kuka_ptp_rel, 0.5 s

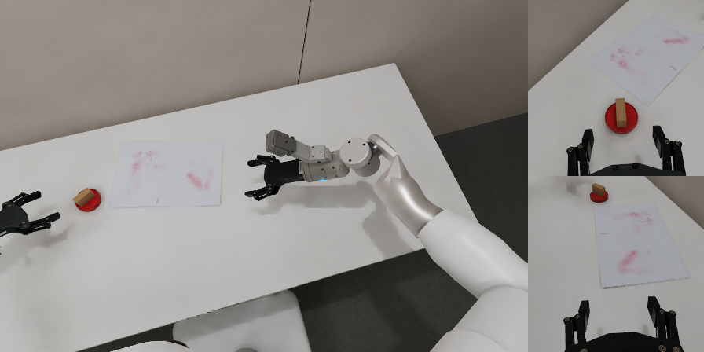R joints 34 58 -51 -87 42 6 50, 452 -155 125, 27 82 -50, 95 -31 0, 71. L joints -33 64 44 -64 -47 -1 -57, 513 334 101, 48 -72 -50, -83 -56 1, 72. Camera 148 -105 827, 39 -10 -91, -25 -97 0

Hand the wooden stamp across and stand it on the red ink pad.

R: GRIP(72.4)
L: PTP_REL {A1 0.10, A2 0.15, A3 -0.12, A4 -0.12, A5 -0.03, A6 0.01, A7 0.00}
L: GRIP(72.4)
